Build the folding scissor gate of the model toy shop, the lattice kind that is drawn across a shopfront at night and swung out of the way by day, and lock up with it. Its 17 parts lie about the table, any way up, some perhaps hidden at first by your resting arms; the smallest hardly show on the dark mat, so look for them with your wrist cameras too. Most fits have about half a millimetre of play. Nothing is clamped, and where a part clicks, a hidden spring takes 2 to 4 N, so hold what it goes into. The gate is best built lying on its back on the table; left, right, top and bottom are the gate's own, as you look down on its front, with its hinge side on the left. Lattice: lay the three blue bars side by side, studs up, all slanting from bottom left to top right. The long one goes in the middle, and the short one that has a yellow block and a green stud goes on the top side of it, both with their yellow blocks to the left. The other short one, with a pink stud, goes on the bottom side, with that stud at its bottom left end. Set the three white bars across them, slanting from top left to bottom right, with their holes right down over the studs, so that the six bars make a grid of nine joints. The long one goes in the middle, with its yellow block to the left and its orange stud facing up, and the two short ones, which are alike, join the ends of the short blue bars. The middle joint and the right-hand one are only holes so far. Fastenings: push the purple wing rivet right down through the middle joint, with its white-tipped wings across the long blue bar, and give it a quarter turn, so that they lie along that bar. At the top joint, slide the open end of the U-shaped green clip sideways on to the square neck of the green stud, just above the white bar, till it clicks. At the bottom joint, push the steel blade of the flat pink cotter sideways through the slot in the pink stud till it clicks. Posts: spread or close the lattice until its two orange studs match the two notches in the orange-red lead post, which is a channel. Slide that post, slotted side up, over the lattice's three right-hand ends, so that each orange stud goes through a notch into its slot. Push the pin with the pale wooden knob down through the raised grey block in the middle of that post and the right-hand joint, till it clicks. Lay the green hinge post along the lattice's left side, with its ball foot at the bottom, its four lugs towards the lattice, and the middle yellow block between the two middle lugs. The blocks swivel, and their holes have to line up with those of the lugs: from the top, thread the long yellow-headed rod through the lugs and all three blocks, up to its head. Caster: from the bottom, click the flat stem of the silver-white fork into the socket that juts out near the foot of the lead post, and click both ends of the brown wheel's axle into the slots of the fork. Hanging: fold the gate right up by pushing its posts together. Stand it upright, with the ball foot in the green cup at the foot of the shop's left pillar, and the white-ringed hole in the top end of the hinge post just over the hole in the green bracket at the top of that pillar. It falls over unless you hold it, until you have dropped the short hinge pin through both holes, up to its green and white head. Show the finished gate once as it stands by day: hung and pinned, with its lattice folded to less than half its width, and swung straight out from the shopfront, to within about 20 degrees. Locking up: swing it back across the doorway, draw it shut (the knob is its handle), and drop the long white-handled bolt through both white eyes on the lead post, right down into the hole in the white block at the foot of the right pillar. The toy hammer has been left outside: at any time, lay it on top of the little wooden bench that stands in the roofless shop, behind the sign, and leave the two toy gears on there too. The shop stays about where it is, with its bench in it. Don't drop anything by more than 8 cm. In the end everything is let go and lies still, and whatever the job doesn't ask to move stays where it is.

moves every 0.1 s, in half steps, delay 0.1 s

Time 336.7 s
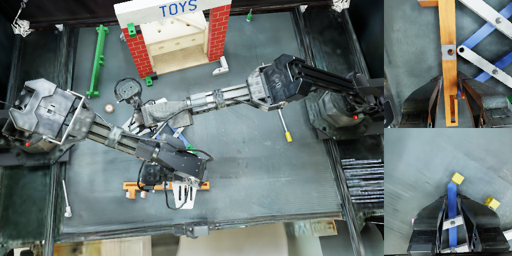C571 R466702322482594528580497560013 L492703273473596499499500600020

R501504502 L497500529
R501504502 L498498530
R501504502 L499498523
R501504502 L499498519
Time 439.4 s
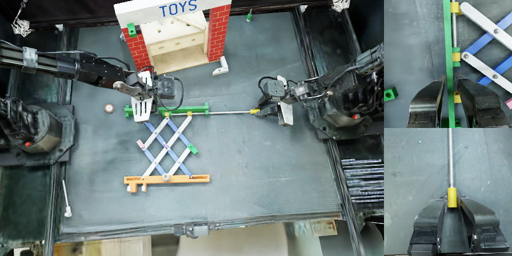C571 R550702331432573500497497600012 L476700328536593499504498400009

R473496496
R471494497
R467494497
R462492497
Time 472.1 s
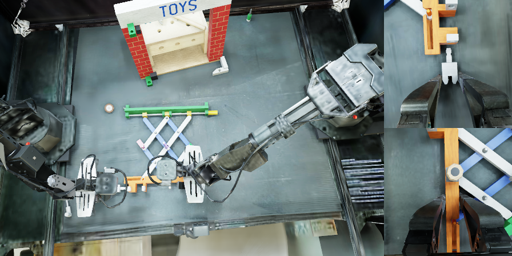C571 R490701276451587501497497600020 L446704266544590501506498400022

L502496490
L502496490
L502496490
R500500500500500500490 L502496490
L502496490
R500500500500500500504 L501496493
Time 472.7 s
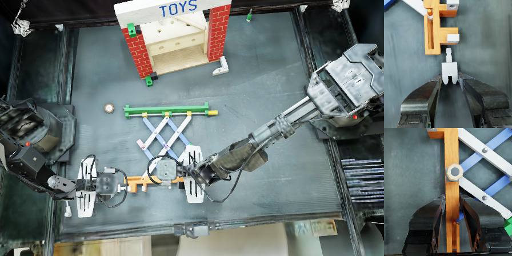C571 R490701276451587501497497600020 L446704266544590501507498400022

L502498495
hold
hold
hold
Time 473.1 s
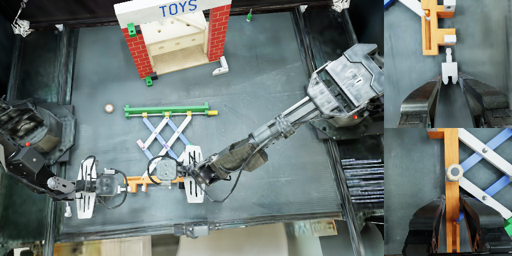C571 R490701276451587501497497600020 L446704265544590500506497400022

hold
L501500502
L504500503
L505500502
L505500502
R500500500500500500490 L508500503
L508500503
R500500500500500500504 L509500504
L507500505
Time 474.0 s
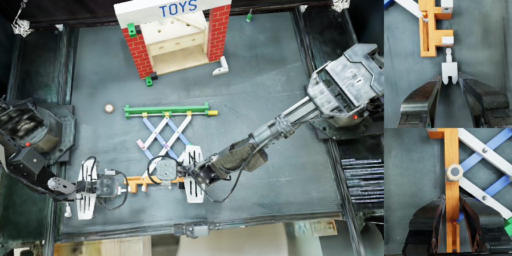C571 R490701276451587501497497600020 L447704264544590500506497400022

L507500505
L509500504
L516498505
L521498505
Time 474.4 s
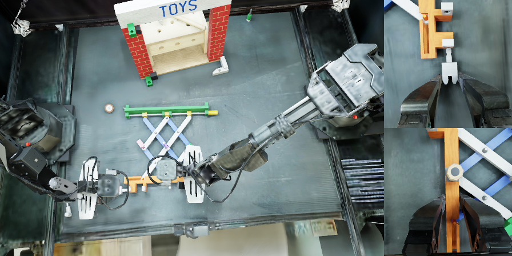C571 R490701276451587501497497600020 L448704265544590500506497400022

L522498504
L522498504
R498500501500500500490 L515500503
R498500501500500500504 L517498502
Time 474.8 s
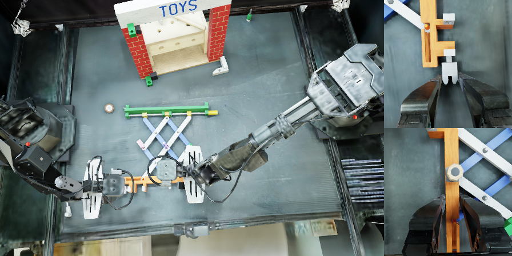C571 R490701276451587501497497600020 L451704265544590500506498400022

L519498501
L518498504
L518496504
R498500501498500501490 L520496503
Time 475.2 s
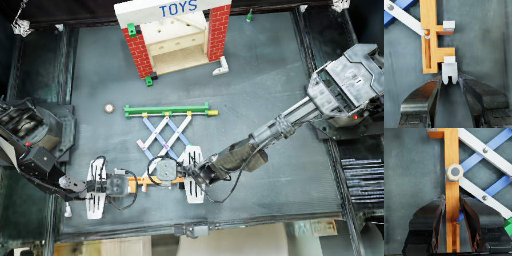C571 R490701276451587501497497600020 L453704265544590500506498400022

L520496503
R499500503500500500504 L518496504
L519496506
L517496507
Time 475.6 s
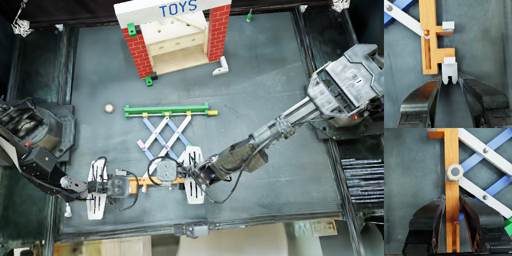C571 R490701275451587501497497600020 L453704264543590500505498400022

R498498501498502501490 L517496507
R497498504498502501504 L517496507
R497500504 L517496507
R497500504 L517496507
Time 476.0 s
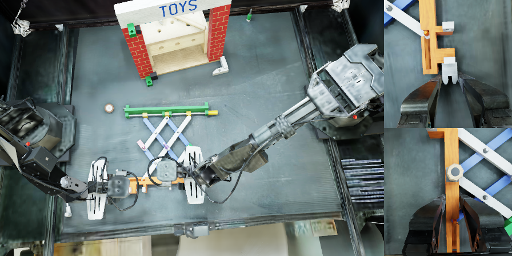C571 R490701275451587501497497600020 L453704264543590500505498400022

R497500504500502500490 L517496507
R497500504 L517496507
R499500503500500500504 L517496507
L515496508
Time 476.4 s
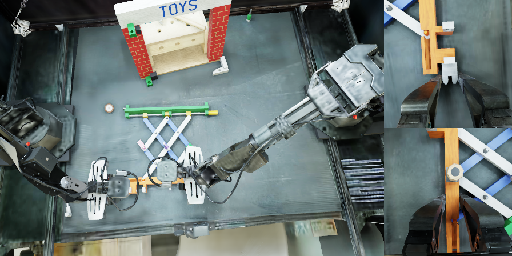C571 R490701275451587501497497600020 L453704264543590500505498400022

R498500505 L515496508
R498500505 L515496508
L515496508
R497500504 L515496508
R497498504 L515496508
R497500504 L515496508
R497498504 L515496508
R497500504498502501490 L515496508
R497498504 L515496508
R497498504500500500504 L512496505501500497490
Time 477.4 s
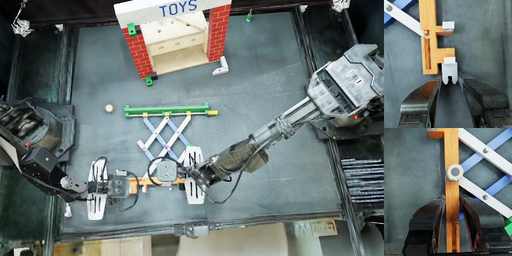C571 R490701275451587501497497600020 L453704264543590500505498400022

R497498504 L505498502
R497500504 L502498499
R497500504 L500500500
R497500504498502501490 L501500502499500498514
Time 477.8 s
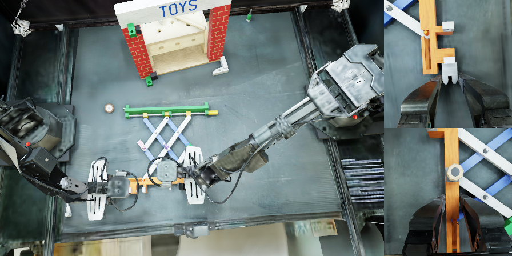C571 R490701275451587501496497600020 L453704264544590500505498400022

R498500505 L501500502500500500510
R500500504500502500504 L501500502500500500506
hold
hold
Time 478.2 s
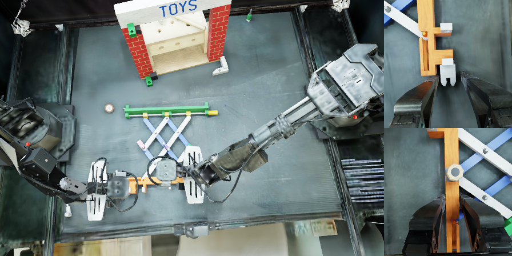C571 R490701275451587500497498600020 L453704264544590500505498400031

hold
R501500502500500500490
R501500502500500500504
hold
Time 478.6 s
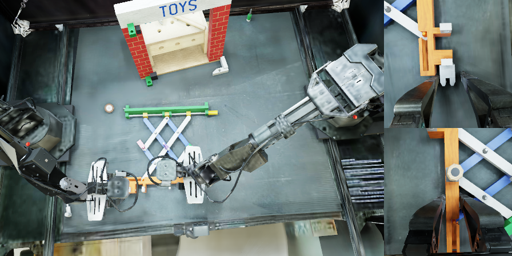C571 R490701275451587500497498600020 L453704264544590500505498400031

hold
L497488499
R500500500500500500490 L492476497
L487456500
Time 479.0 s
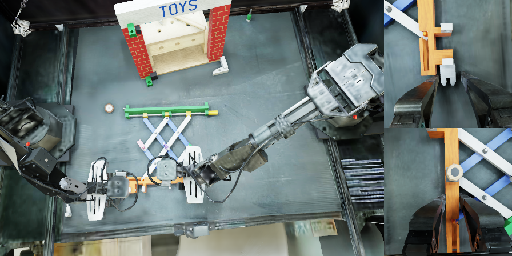C571 R490701275451587501497498600020 L453703265543590501506499400031

R501500502500500500504 L484442499
L483452524497498499512
L481466550498494501512
R502500499502500499490 L479480572499490503507
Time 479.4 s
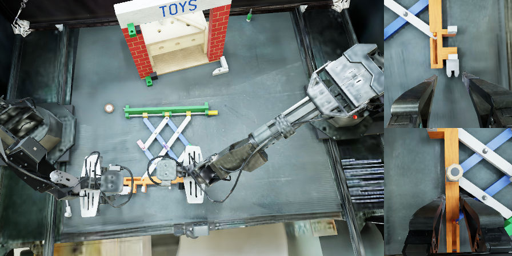C571 R490701275451587500497498600020 L451695268544590501507498400042

L484492556499492503500
R502500499500500500504 L481496555497492504513
L479498563498494505513
L478496579498490505508
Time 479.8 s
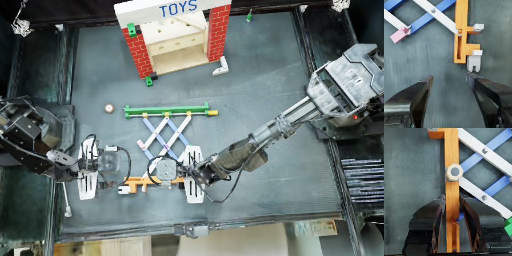C571 R490701276451587501497497600020 L449693280543590503512498401054

R502500499500500500490 L484500556499492503500
L481502555499492503500
R500500500500500500504 L478504561498494505500
L477502577498490505500
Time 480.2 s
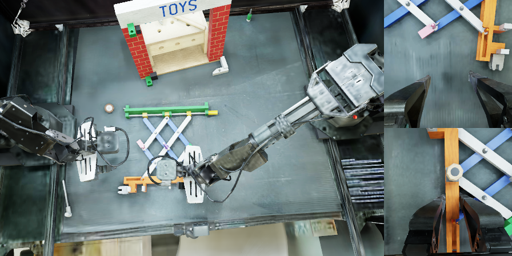C571 R490701276451587501497497600020 L446693291541591505516498401055

L483504554497492504500
R500500500500500500490 L480508553497492504500
L477510559497492504500
R502500499500500500504 L475510576498488505500
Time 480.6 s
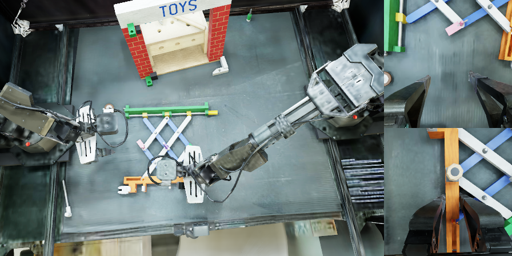C571 R490701276451587501497497600020 L444693303540592506521498402055

L481508550497492504500
L480512549497492504500
R499498498500498500490 L477514555497492504500
L477514568496490505500
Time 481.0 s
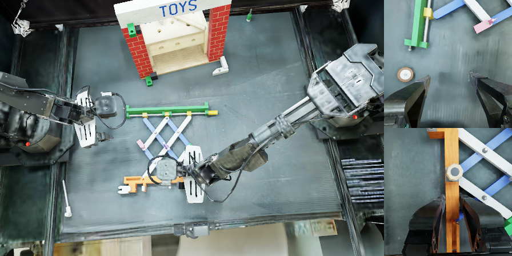C571 R490701276451587501497497600020 L441694314538592508525499403055

R500498500500500500504 L481512550495490503500
L484512538496492502500
L486512530496494502500
R500500500500500500490 L489510531496494502500
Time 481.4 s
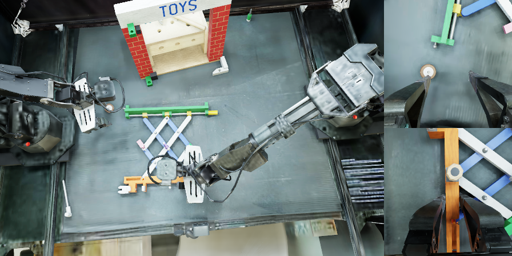C571 R490701276451587501497498600020 L439695324537592510529499404055

L489512526496494502500
R500500500500500500504 L490510519
L491510514
L494510510496498502500
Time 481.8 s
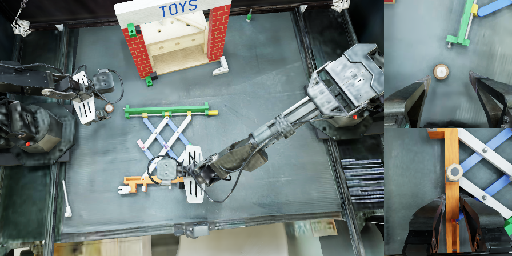C571 R490701276451587501498498600020 L437695329536592511531499405055

L494510510497496504500
R500500500500500500490 L494508510
L497506511
R500500500500500500504 L499506507
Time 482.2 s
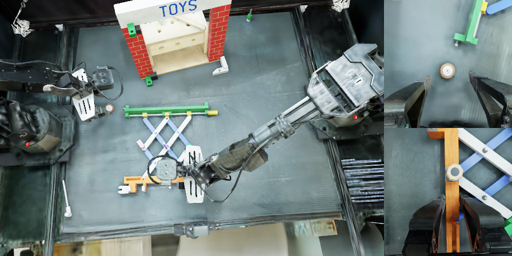C571 R490701276451587501498498600020 L436696331535593511533499405055

L501504502
L505502497
R500500500500500500490 L504502495
L504502495
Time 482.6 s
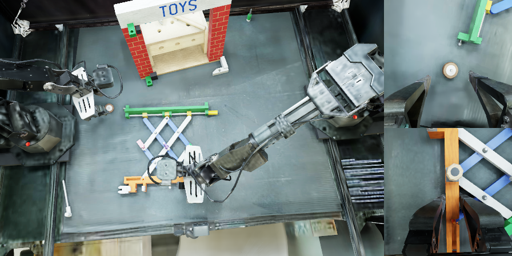C571 R490701276451587501498498600020 L435696332535593511533499406055

R500500500500500500504 L504502495
L503502496
hold
R500500500500500500490
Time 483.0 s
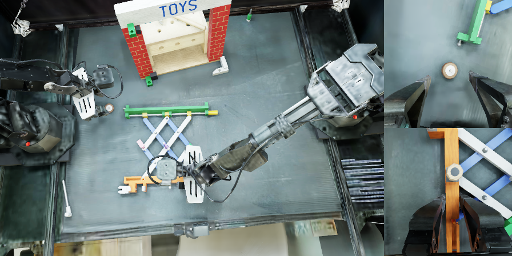C571 R490701276451587501498498600020 L436697332535593510533498406055

hold
R500500500500500500504 L502500499499516503500
L502498499500532504500
L501498502500538504500
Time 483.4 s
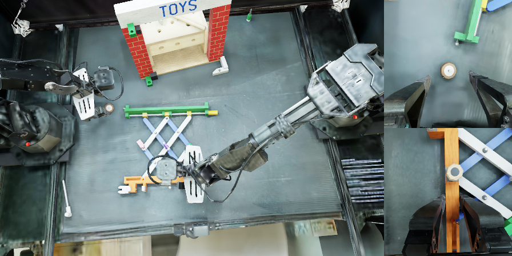C571 R490701276451587501498498600020 L436697331534594507522499402055

L502498504500536504500
R500500500500500500490 L501498502500536504500
L501496502501538506500
R500500500500500500504 L499498503501538506500
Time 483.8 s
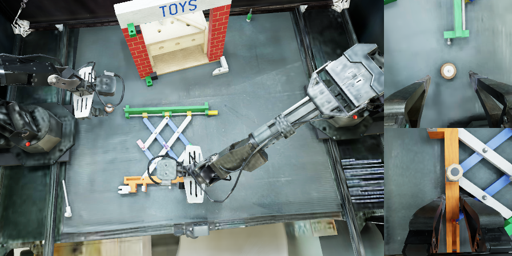C571 R490701276451587501498498600020 L435697331532595500496501400055

L501498502501538506500
L501498502500538504500
R500500500500500500490 L501498502500538504500
R500500500500500500504 L499496503501538506500
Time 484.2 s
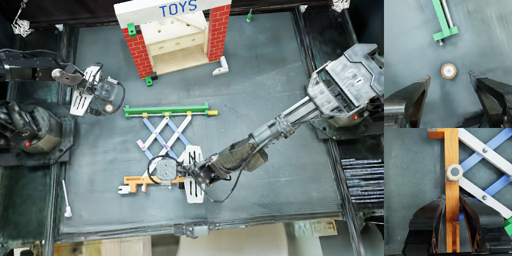C571 R490701276451587501498498600020 L434697330528596493469502405055

L499496503501538506500
L499498503501540506500
R500500500500500500490 L499498503501538506500
L499498503501538506500
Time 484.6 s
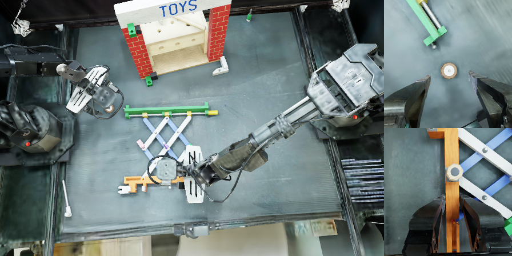C571 R490701276451587501498498600020 L434697330522597488445502416055

R500500500500500500504 L498498501501540506500
L498498501501540506500
L498496501501540506500
R500500500500500500490 L498496501501542506500
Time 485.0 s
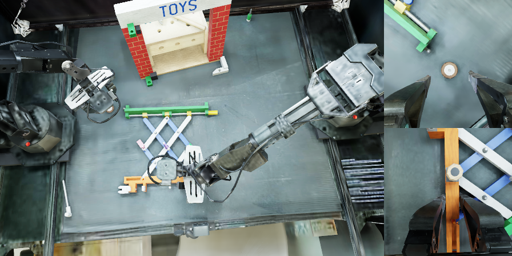C571 R490701276451587501498498600020 L433697331515598485425501433055

L498498501501542506500
R500500500500500500504 L498498501502542508500
L497498499502542508500
L498498496500528504500
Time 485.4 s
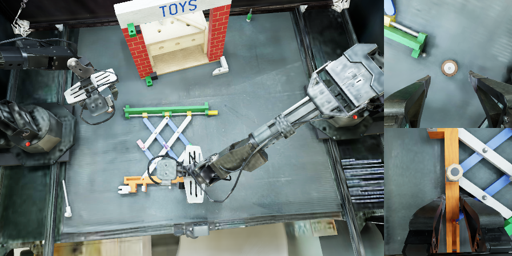C571 R490701276451587501498498600020 L432697332507598484411499455055

L499498498499512503500
R500500500500500500490
hold
R500500500500500500504 L501496497
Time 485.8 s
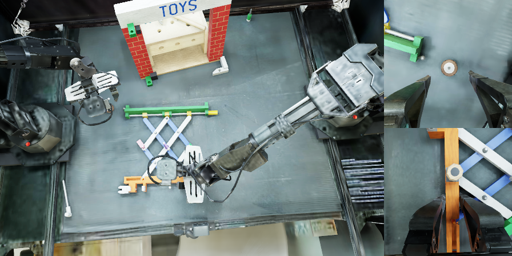C571 R490701276451587501498498600020 L432697332505599484408498460055

L498498496
hold
R500500500500500500490
hold
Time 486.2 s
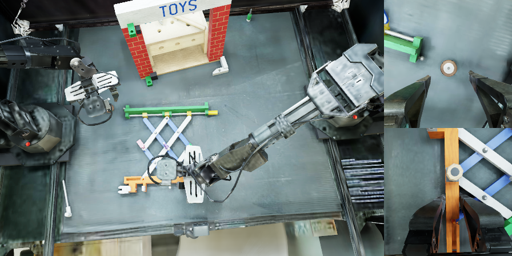C571 R490701276451587501498498600020 L432697332504598483408497460055

R500500500500500500504
L501512502
L502522504
R500500500500500500490 L498526501
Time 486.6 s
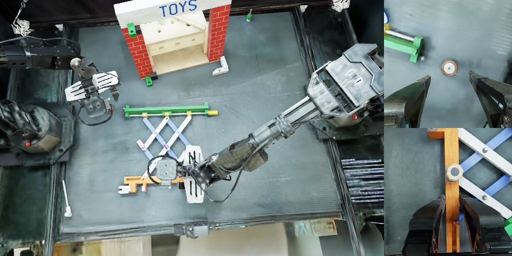C571 R490701276451587501498498600020 L433698333505599484408499461055

L495526498
R500500500500500500504 L491526496
L491526496
L488526495
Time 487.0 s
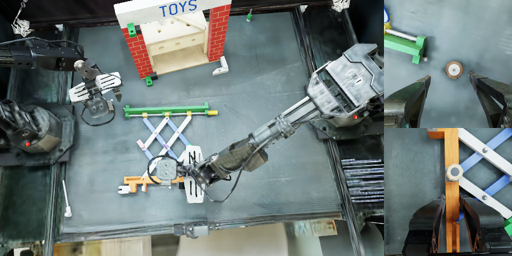C571 R490701276451587501498498600020 L434701333506599485408499461055

L490524494
R500500500500500500490 L487526493
R500500500500500500504 L488520495
L488514495
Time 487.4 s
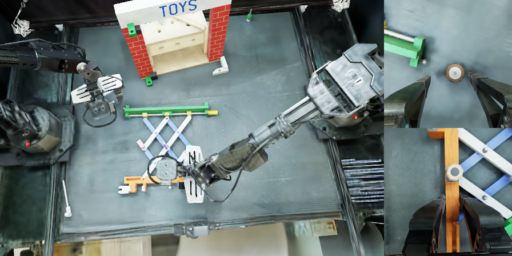C571 R490701276451587501498498600020 L434704333506599485408500461055

L488510495
R500500500500500500490 L487510493
L487508493
R500500500500500500504 L491506496
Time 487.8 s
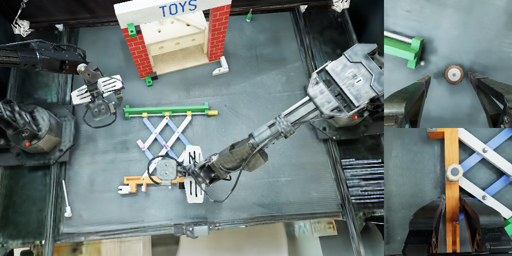C571 R490701276451587501498498600020 L433704333505599484408499461055

L495504498
L496502500500498500464
L498500501500498500464
R500500500500500500490 L500500500500498500477
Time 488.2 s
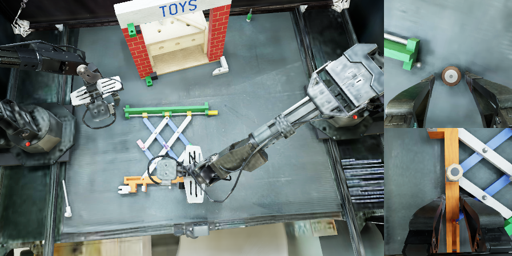C571 R490701276451587501498498600020 L432705332505599484408498460029

L500500500500500500491
R500500500500500500504 L500500500500500500491
L500500500500500500491
hold
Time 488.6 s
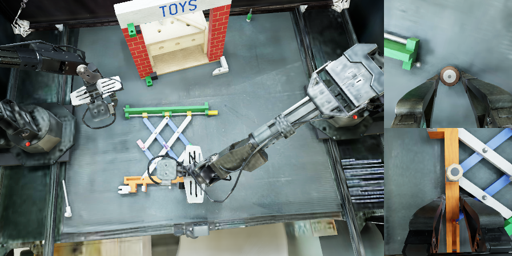C571 R490701276451587501498498600020 L432705332505599484408498460029

R500500500500500500490
R500500500500500500504
hold
L502478495500498500490
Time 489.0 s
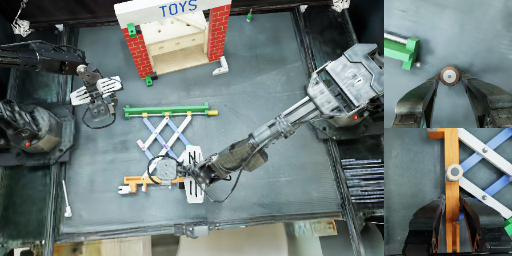C571 R490701276451587501498498600020 L432705332505599484408498460029

R500500500500500500490 L502458487499496498490
L510454463499484494490
R500500500500500500504 L522460443496470488490
L525470424495466487490
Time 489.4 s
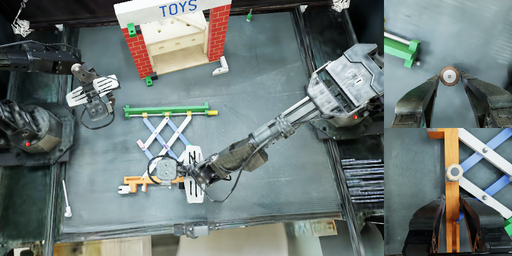C571 R490701276451587501498498600020 L433699327509598483413499450029

L522474416494464488490
R500500500500500500490 L515482442495478491490
R500500500500500500504 L515484442496478488490
L516486435494468489490
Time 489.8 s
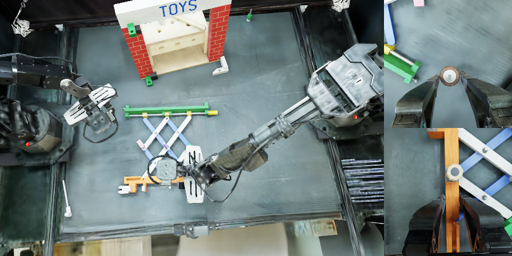C571 R490701276451587501498498600020 L436696315517597482425501434029

L517488446497480490490
R500500500500500500490 L515490442496480488490
L516490435495470487490
R500500500500500500504 L512490446497480490490
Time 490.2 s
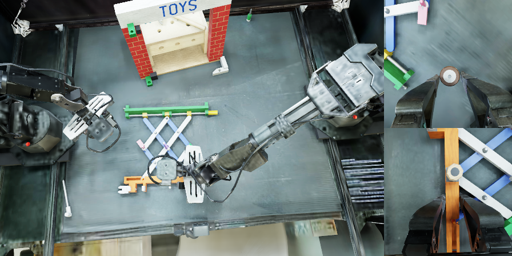C571 R490701276451587501498498600020 L438695305526595483440502420029

L512492442497482490490
L512494437496470488490
L516496417496466484490
R500500500500500500490 L515498411495468482490
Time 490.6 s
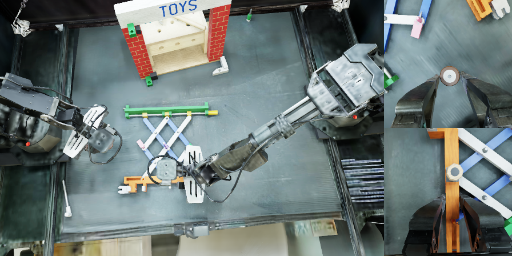C571 R490701276451587501498498600020 L440694293533593486459500409029

L515502411495470482490
R500500500500500500504 L512506415498472483490
L512502442501486488490
L517496437500488487490
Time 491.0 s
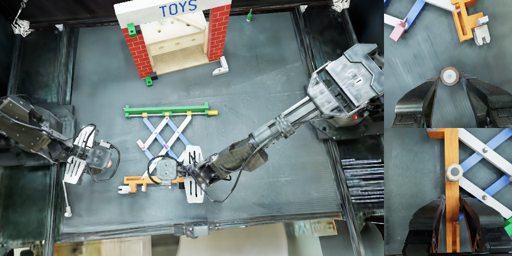C571 R490701276451587501498498600020 L441696280541591491479500402029

L521494433494476485490
L514494436497486486490
L513494443498488488490
L514496450497484490490
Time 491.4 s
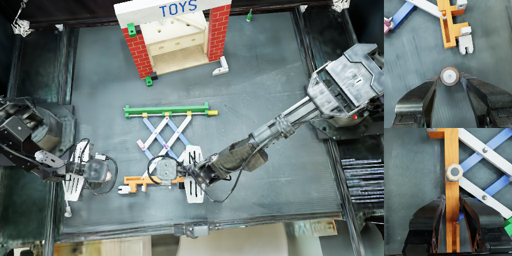C571 R490701276451587501498498600020 L443697273547588496495499400029

L513496448497486490490
R500500500500500500490 L512496453497490490490
L510500463498496492490
R500500500500500500504 L511504474499502494490
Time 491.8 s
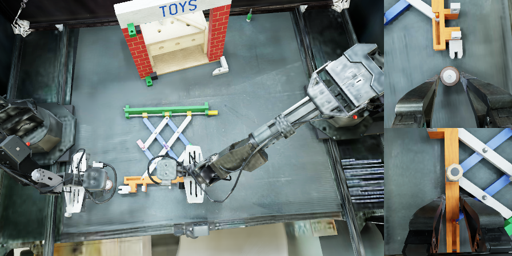C571 R490701276451587501498498600020 L443698267550587500505497400029

L509506479500504496490
L510508484498504496490
L507508483498504496490
R500500500500500500490 L506504486498504496490
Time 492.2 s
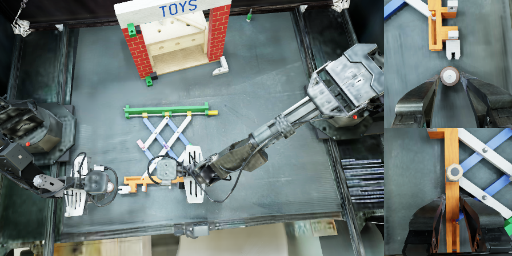C571 R490701276451587501498498600020 L444701266550587500505497400029

R500500500500500500504 L505502488498504496490
L503504489
L503502492
R500500500500500500490 L502500495
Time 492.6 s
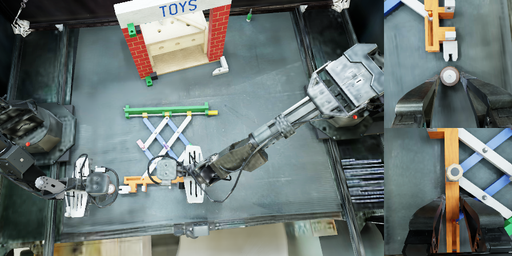C571 R490701276451587501498498600020 L445702265551586499505496400029

L501498493
R500500500500500500504 L502498495
L500498496
L500498496
